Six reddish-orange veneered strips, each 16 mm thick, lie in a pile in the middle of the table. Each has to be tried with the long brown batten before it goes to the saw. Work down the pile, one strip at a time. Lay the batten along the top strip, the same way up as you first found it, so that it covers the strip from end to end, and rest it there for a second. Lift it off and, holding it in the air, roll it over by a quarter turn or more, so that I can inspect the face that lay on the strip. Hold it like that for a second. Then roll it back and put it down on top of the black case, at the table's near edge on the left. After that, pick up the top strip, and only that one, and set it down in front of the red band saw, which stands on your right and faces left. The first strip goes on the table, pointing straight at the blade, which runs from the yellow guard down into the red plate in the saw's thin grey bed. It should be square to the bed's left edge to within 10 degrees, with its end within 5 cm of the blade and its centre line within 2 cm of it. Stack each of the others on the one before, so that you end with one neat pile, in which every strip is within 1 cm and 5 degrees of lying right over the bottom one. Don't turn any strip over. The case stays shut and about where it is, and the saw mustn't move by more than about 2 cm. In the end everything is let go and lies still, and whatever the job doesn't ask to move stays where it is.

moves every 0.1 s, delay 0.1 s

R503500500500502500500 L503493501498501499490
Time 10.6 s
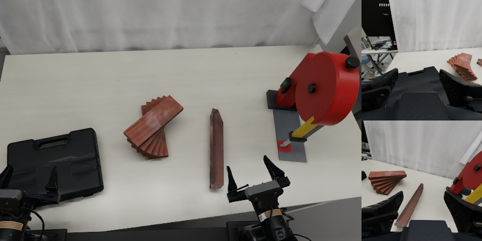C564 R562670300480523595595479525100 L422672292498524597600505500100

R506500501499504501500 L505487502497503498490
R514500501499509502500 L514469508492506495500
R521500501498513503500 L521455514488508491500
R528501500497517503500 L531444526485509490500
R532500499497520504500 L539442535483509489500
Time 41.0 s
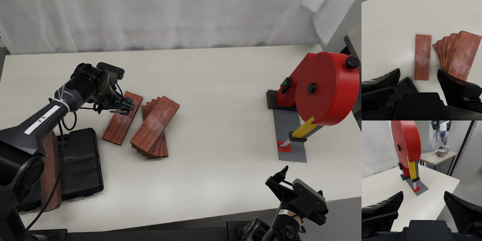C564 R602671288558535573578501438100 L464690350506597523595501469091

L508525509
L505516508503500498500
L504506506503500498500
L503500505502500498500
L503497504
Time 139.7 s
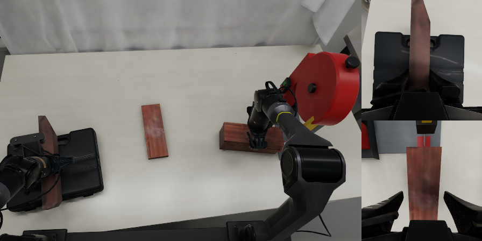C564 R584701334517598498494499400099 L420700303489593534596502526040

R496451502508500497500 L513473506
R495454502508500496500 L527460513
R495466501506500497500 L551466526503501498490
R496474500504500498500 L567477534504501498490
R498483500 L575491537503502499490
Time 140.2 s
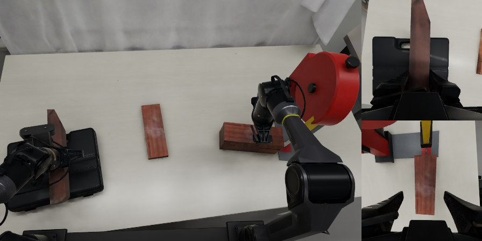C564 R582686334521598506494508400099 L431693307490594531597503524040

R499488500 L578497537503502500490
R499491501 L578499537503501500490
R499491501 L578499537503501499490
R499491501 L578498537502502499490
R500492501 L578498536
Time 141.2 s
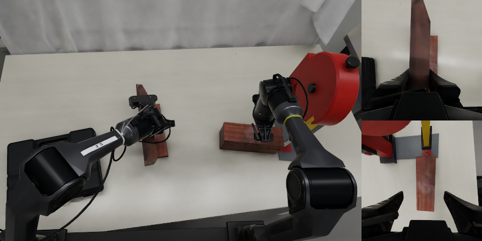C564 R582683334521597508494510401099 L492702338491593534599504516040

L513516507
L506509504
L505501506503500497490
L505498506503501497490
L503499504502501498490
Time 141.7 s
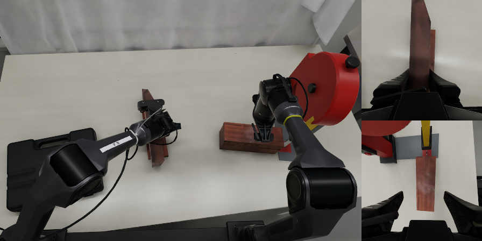C564 R582683334521597508494510401099 L496710339489594533598505518040

L502499503
L502500503
L502499503
L502499503
L502499503
L502499503
L502499503
L501499502
hold
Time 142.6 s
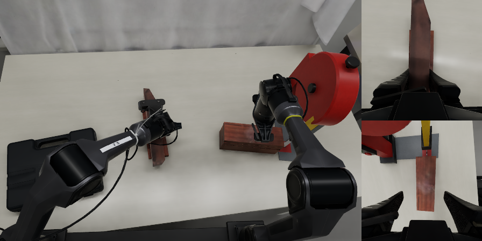C564 R582683334521597508494510401099 L497710340491594534598503517040

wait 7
L500492500
L500485500
L499464500
L500443500
L501426507503496493490
L503416514507491485490
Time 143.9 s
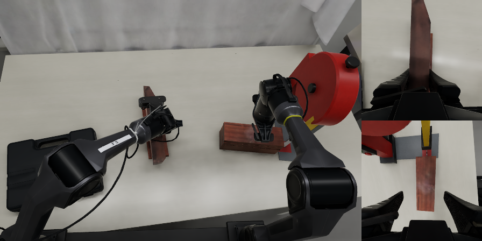C564 R582683334521597508494510401099 L497704340490594533598504518040

L503430518508484479490
L501446520507477476490
L500456523508476472490
L502458528510478469490
L500456533514484466490
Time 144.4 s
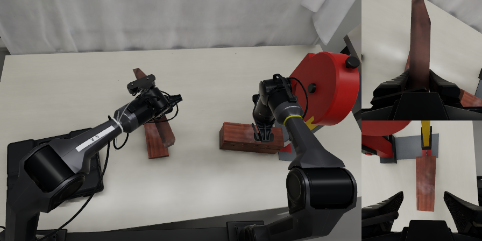C564 R582683334521597508494510401099 L498685348504590542588477540040

L498456535517489465490
L493454533520492465490
L491450530522493464490
L486443525523494464490
L482437521524494464490
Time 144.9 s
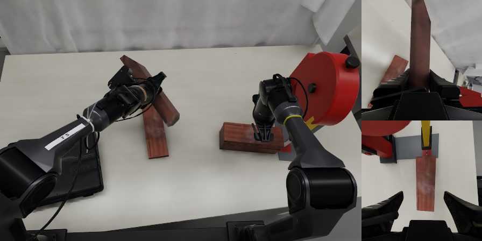C564 R582683334521597508494510401099 L494676360530571563562435544040

L476431515526494465490
L471427510527494465490
L464425502528494466490
L460423496528494466490
L459426489527495469490
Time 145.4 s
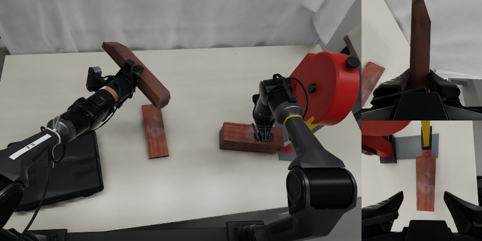C564 R582683334521597508494510401099 L482659363545533583523406525040

L460429485526495472490
L465437483523496477490
L469444483521496481490
L476453486517497486490
L481460489514497489490
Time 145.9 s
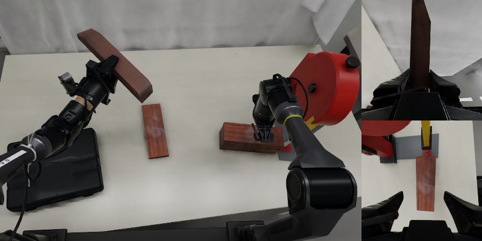C564 R582683334521597508494510401099 L469644358545498589493400501040

L487467493511498492490
L491471496509498495490
L493474497507498496490
L494475497507498497490
L494475497507498497490
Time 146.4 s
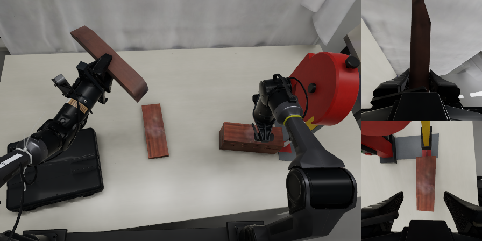C564 R582683334521597508494510401099 L466640357543491590488401496040

L494476497507499497490
L496479498506499498490
L497485499505499498490
L499491500
L500495500
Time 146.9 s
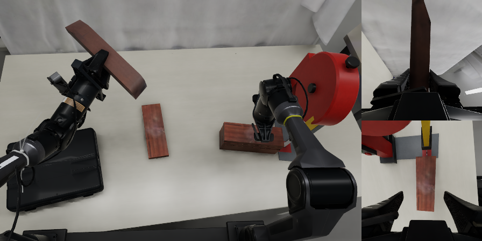C564 R582683334521597508494510401099 L465635356542485590486401490040

L501498500
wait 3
L497504501498499503490
L494507502497497506490
R493500501 L484520503492494512490
R486500502500498500500 L474533504486490517490
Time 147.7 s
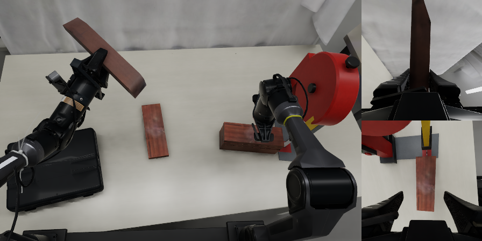C564 R582683334521597508494510401099 L464635356541486590489401490040

R470500504499491500500 L461549500478488520490
R458500505499484500500 L453561495472487522490
R451501505498475500500 L449568485468487523490
R450503505497469500500 L449569477467489524490
R450505505497465499500 L451567466467492524490
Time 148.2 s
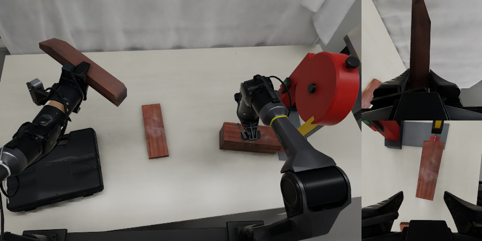C564 R567682336519597513514510401099 L448651353525523594515403519040

R449507506497464500500 L452565459467494524490
R448510507496464500500 L455562450466498525490
R447511508497463500500 L457560443466501525490
R447512508497463500500 L463554438467507525490
R447513507497463500500 L469550435467511524490
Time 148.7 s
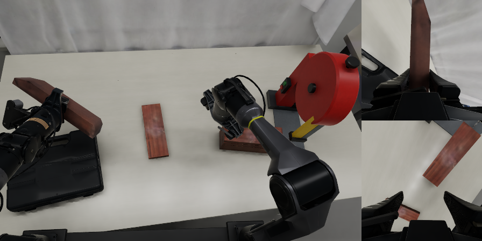C564 R547683337514597517561505421099 L430671335506565576540429558040

R448515507497464499500 L477542440471517524490
R448516507498464499500 L482537445474521523490
R448517507498463499500 L486531455479526523490
R447518507498463500500 L489527462482529523490
R448519506498463500500 L491525467484529521490
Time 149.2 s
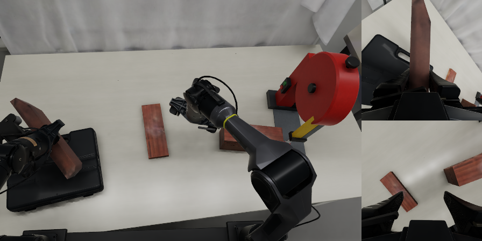C564 R527687339507598520592502461099 L423683316499585552574465558040

R449520506498464499500 L492525468485528520490
R452520505499467499500 L491528469485525518490
R455520505499470499500 L491531469485521517490
R458519504499477500500 L494534473487513514490
R460519504499483501500 L496536477488507511490
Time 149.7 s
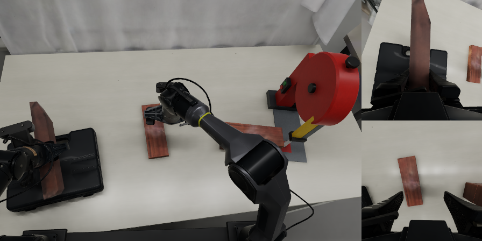C564 R508694341500598520600499507099 L421689308495591542595491530040

R469515503499491501500 L497532483491503507490
R477512502499495501500 L496526488493500504490
R486509501 L496522489494499502490
R493507499 L497520489493499502490
R496506498 L497517488493499502490
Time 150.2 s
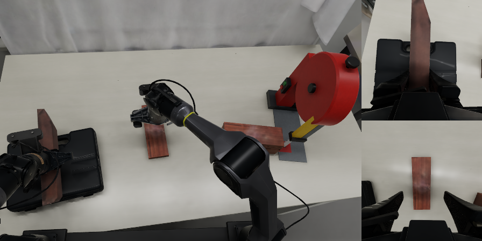C564 R499697342497598520598499518099 L421696306491592539597498526040

R497506498 L496515488493499502490
R496506498 L496514488493499502490
R497506498 L496513488493499502490
R497505498 L496513487493499502490
R498503499 L496513487493499502490
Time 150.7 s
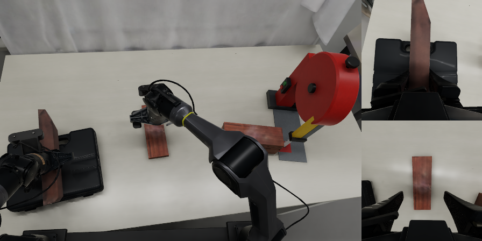C564 R498698342497598519598499518099 L421697306491592539597499526040

L497511489494499502490
L498507492496500501490
L498503494
L499502497
L499501497
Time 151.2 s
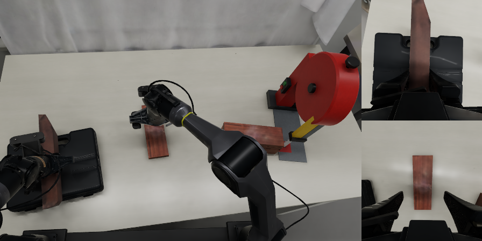C564 R498699341497598518598500519099 L420700304490593535597501526040

L500501498
L500501498
hold
hold
R499506501 L500500499499499500540
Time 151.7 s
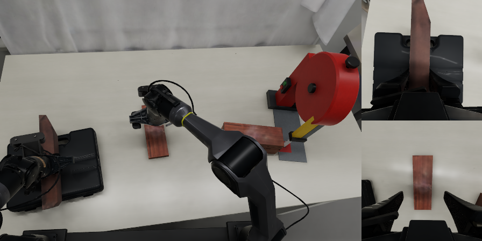C564 R498699341497598518598500519099 L420700303490593534597501525040

R499513503 L500500499500499500540
R499528504498500500500 L500500500500499500535
R500540505497500499500 L499501500500499500514
R501544503497500499500
R502541503
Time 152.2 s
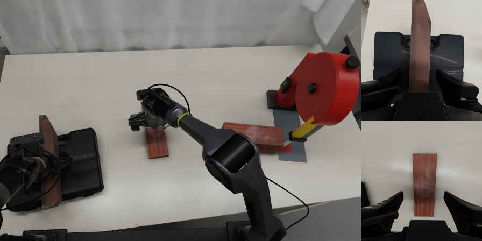C564 R496708342497599517598500520099 L420700303490594534597501526084

R503529502
R505520501
R506511500
R506506500
R506504500
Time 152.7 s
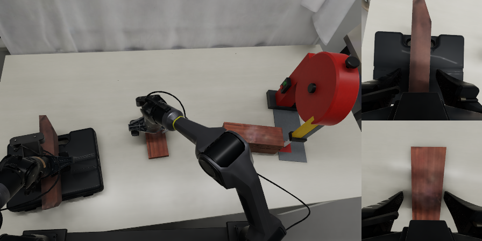C564 R495717343496599516598500520099 L420700303490594534596501527084

R506503500
R507503500
R506503500
R506503500
R504502500
R502501500
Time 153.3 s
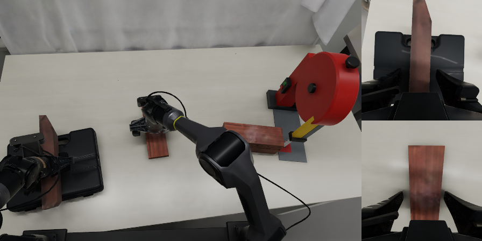C564 R496718343497599516598500520099 L420700303490594534596501526084

hold
hold
hold
R500500500500500500460 L500493500
R500500500500500500460 L500487500
R500500500500500500466 L500470499
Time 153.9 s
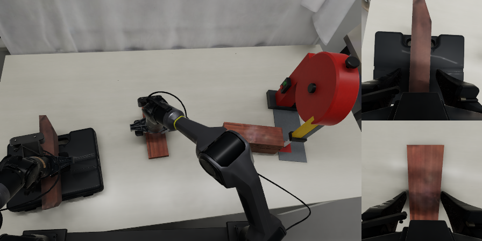C564 R497718343497599516598500520077 L420700303489594534596501526084

R500499500500500500481 L501454498502501500500
R500492500500500500481 L501452495
R500486500500500500481 L501456491503500500500
R500465500500504500490 L502468491
R500445501500508501490 L502477492
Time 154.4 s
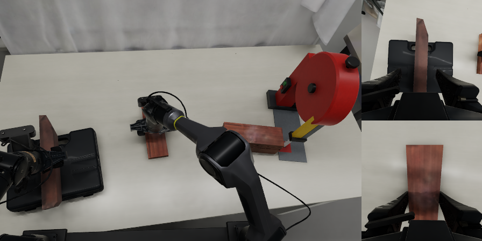C564 R497718343498599515598499519070 L420685302488593536596502526084

R507426501502521502490 L502486495
R515418500504533504490 L502491497
R537433497504542504490 L502493499
R556450495504546503490 L502494500
R570470492502547501490 L502494500
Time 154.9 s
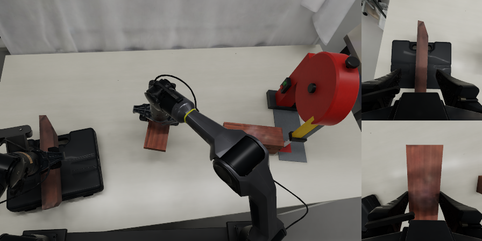C564 R504694342501599517598502482070 L419682300488593536596502527084

R575483490500547500490 L502494499
R575488489500546500490 L502495499
R574488489501546500490 L501497500
R574488488502546500490
R574488488503546501490
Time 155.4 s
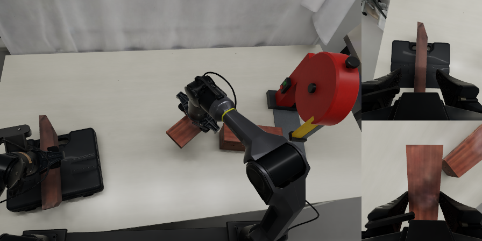C564 R535689340511599513565503424070 L420680300489592537596501527084

R574488488503546501490
R574488489503546501490
R574490488502539500490
R574492487500532499490
R563502487496518499490
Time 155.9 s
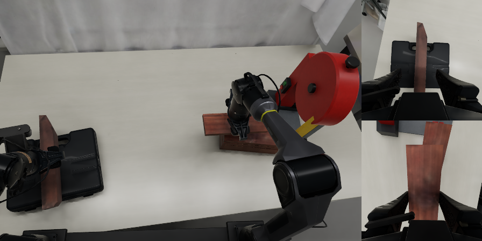C564 R566687337516599507506506400070 L420680300489592537596501527084

R551512488494508499490
R530519491495501500490
R515524495496499500490
R505520500
R502514502
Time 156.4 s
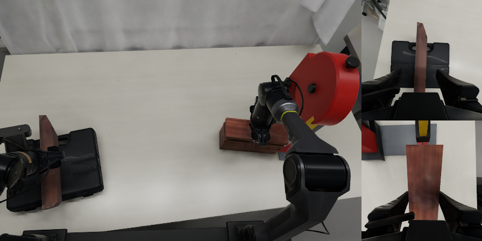C564 R582694333516599498493499400070 L420680300489592537596501527084

R502508501
R502506500
R502504500
R502503500
R502501500
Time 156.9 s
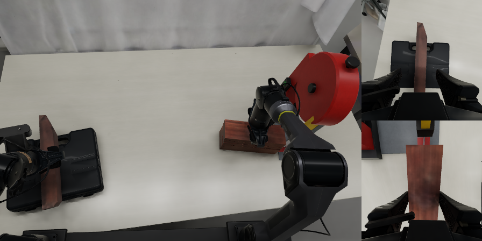C564 R582697334516599498494499400070 L420680300489592537596501527084

hold
hold
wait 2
R501500500500499499530
R501500500500499499530
R501500500500499500522
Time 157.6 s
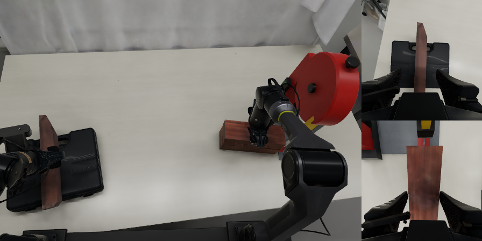C564 R583697334517599499494500400087 L420680300489592537596501527084

hold
hold
hold
hold
R498493499
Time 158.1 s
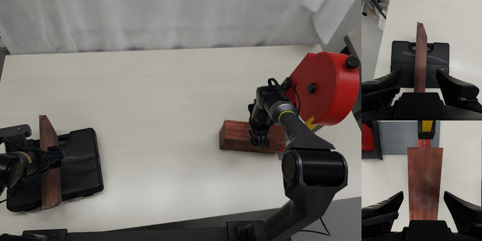C564 R583697334517598499495499400099 L420680300489592537596501527084

R498486499
R494469501504501499500
R490452503509501498500
R484450504512502497500
R479456504514501496500
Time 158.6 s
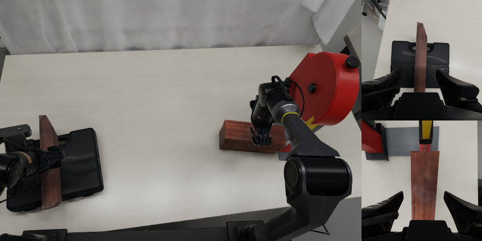C564 R582689334518598503495504400099 L420680300489592537596501527084

R482469503510501497500
R487478502506501498500
R493487500503501498500
R497490500
R498492501
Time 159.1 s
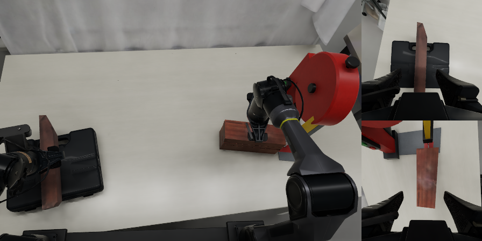C564 R576681335520597513495514401099 L420680300489592537596501527084

R499493500
R499493500
R499494501
R500496501
R500498501
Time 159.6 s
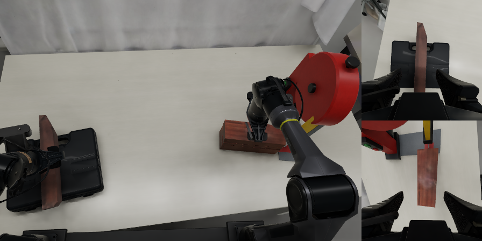C564 R576679335521597514495516401099 L420680300489592537596501527084

hold
hold
hold
hold
hold
